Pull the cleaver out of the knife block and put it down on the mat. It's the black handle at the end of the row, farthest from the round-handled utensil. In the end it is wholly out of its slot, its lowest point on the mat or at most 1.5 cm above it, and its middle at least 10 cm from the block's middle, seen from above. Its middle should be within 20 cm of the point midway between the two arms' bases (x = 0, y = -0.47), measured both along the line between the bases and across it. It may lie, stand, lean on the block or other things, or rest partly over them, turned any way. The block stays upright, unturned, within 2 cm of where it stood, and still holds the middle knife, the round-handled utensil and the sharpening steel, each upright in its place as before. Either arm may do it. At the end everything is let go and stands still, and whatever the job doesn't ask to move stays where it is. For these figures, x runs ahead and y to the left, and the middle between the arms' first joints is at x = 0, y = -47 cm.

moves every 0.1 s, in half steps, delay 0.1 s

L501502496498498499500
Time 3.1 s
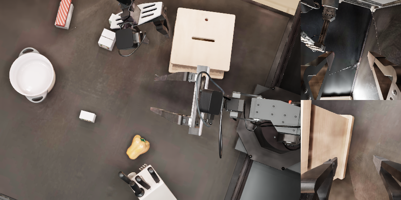C581 R508818338551577462415552492059 L503767293402509516486519403058

L501502496496496499500
L502504488492490498500
L503506484490488497500
L503506478490484497500
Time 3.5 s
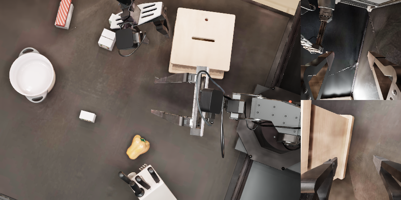C581 R508818338551577462415552492059 L504768292401510512489515402058

L504508474489482496500
L505510472487480494500
L504510468487476494500
L505514459482470492500
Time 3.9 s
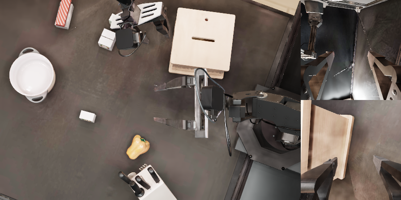C581 R508818338551577462415552492059 L504769287401513500500505400058

L505516451478466489500
L507524441472460482500
L505524432467454479500
L502520429465452478500
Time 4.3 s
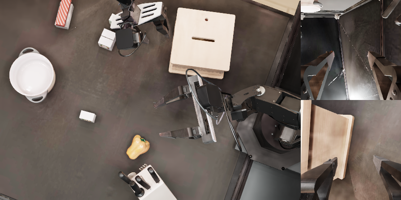C581 R508818338551577462415552492059 L506774277405519476522487403058

L501522431466452476500
L500522435468456475500
L498520442471460474500
L492514453478466478500
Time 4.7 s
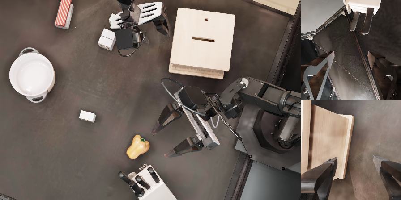C581 R508818338551577462415552492059 L507779265419525446542461418058

L492514460483472482500
L492506474489480490500
L490504484492486493500
L492496493496494499500
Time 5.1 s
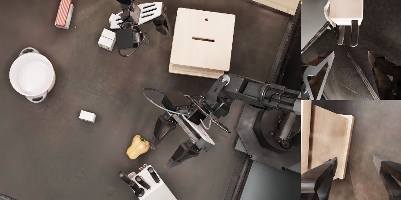C581 R508818338551577462415552492059 L507783259432527432549447430058

L492492498
L494490500
L494492498
L494490500
L494490500
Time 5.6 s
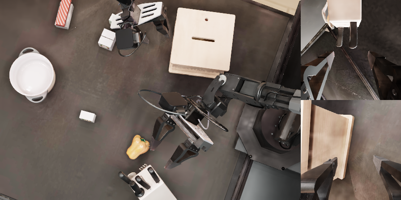C581 R508818338551577462415552492059 L507783258434527430549446432058

L493492502
L496494501
hold
hold
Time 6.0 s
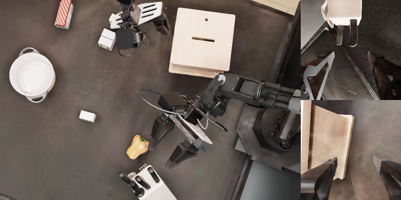C581 R508818338551577462415552492059 L506782258433527430550447432058

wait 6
L495514482501500498486
L490524467501500498486
L490530459501498498492
L498526474
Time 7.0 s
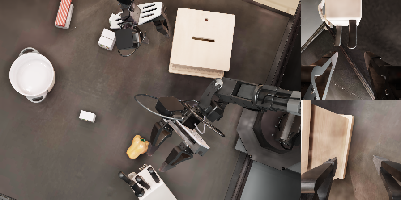C581 R508818338551577462415552492059 L504783255433526430551447432045

L501526479
L499524485
L502528480
L501524484
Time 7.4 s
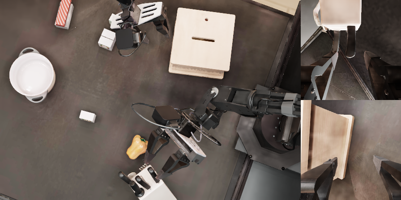C581 R508818338551577462415552492059 L502786251433526430551448432045

L502522486
L502522486
L502522486
L504522489
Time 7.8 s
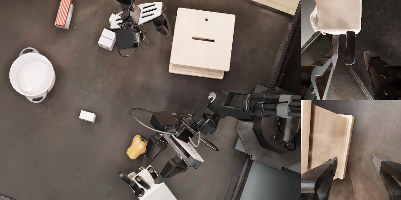C581 R508818338551577462415552492059 L501788248433526430551447432045

L506518494
L507514498
L509514499
L509514499
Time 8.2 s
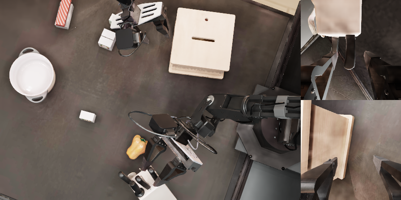C581 R508818338551577462415552492059 L501789247433526430550447432045

L509512499
L509512499
L506508500
L504506499
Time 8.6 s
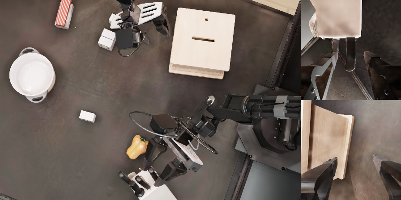C581 R508818338551577462415552492059 L502790247433527430550447432045

L503504499
hold
hold
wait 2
L500500500500500500460
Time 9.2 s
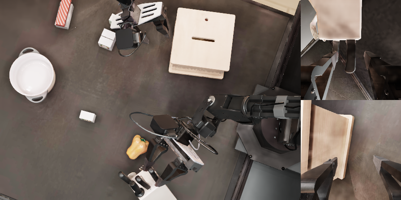C581 R508818338551577462415552492059 L502790247434527430550447432045

L500500500500500500460
L501500498500500500470
L500498500499500502486
L500500500500500500486
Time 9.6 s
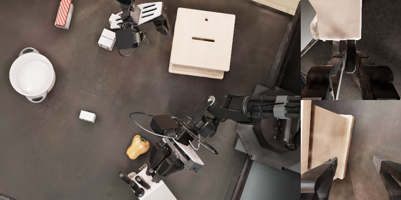C581 R508818338551577462415552492059 L502790247434527430550447432015

L501500498500500500486
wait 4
L497490503
L495482509
L488466517
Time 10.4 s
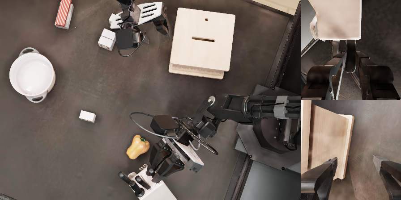C581 R508818338551577462415552492059 L502790247434528430550446432015

L479454525
L474444529
L473442531
L472438533
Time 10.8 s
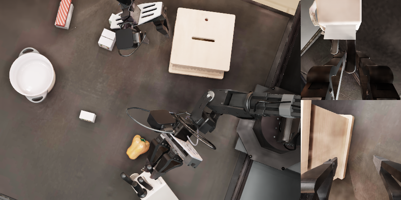C581 R508818338551577462415552492059 L501784250435528430549445432015

L469434536
L469430538
L469426538
L478446529
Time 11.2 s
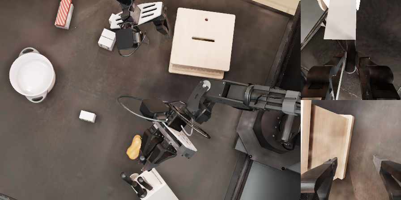C581 R508818338551577462415552492059 L497775254435528430549445432015

L486468518503500505490
L491482510
L491484508
L491486510
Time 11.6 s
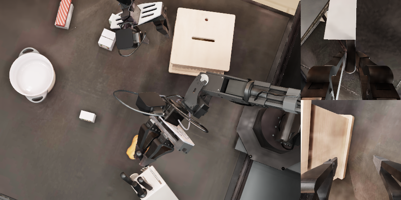C581 R508818338551577462415552492059 L496771256435528429550446433015

L491486510
L493488508
L496494505
L497496501
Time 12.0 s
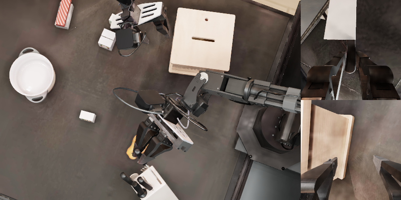C581 R508818338551577462415552492059 L495770257434527430550447432015

hold
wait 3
L498502506501500496490
L498504512502498492490
L492510531512496483490
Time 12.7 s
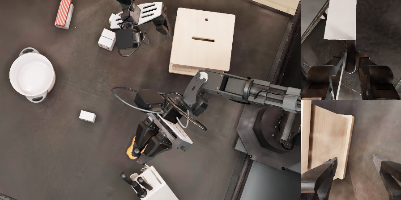C581 R508818338551577462415552492059 L494770258435528430550446432015

L486520544518494472490
L480534555525492462490
L476548561529490455490
L474558561533490452490
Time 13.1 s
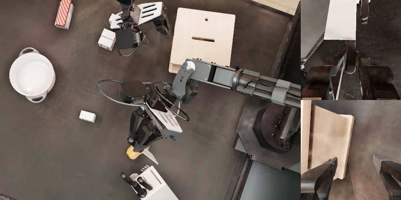C581 R508818338551577462415552492059 L491774265444547431542444428015

L474562561534490452490
L476568555535490450490
L476570549536490453490
L478570541536490453490
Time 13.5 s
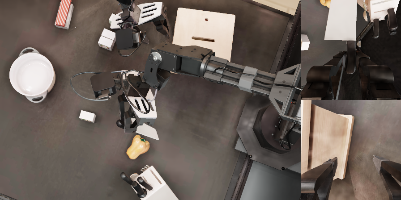C581 R508818338551577462415552492059 L487785276466573441527448419015

L481570540538490454490
L481572538538492454490
L482574536540492456490
L486572531539492458490
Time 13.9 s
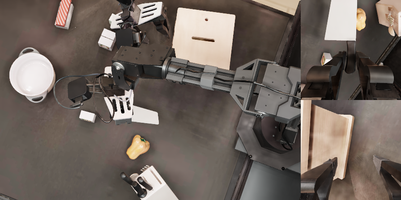C581 R508818338551577462415552492059 L483798283494591458516459410015

L488570530538492460490
L492564525534494467490
L493558523530494472490
L494554517520496485490
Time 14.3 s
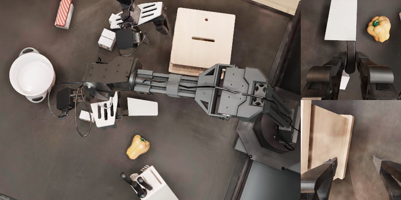C581 R508818338551577462415552492059 L482812288518596477510475404015

L493554515510496495490
L494544513
L496536511
L498522508
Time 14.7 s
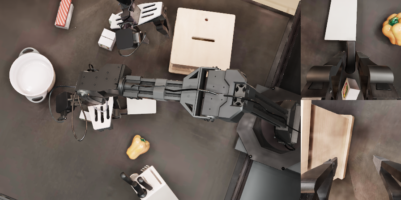C581 R508818338551577462415552492059 L481822290524596483510480403015

L502516507
L504506506
L507502504
L507500504
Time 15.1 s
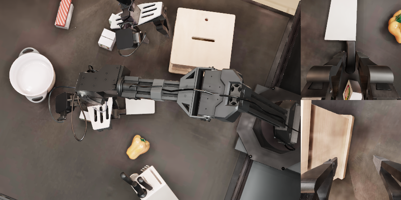C581 R508818338551577462415552492059 L480825290523596483510480403015

L507500504
L507498504
L505498504
L505498504
L501494504
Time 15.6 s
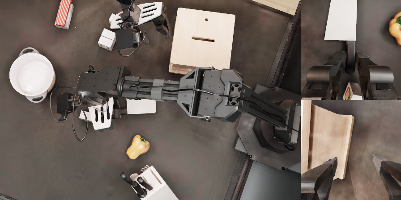C581 R508818338551577462415552492059 L481825290524596483510480403015

L500494500
L497492501
L499492502
L499494502
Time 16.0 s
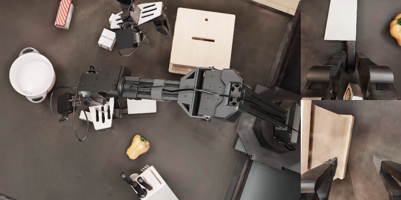C581 R508818338551577462415552492059 L481825290524596484511481403015

L500496500
hold
L498496499
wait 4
L501500498500500500540
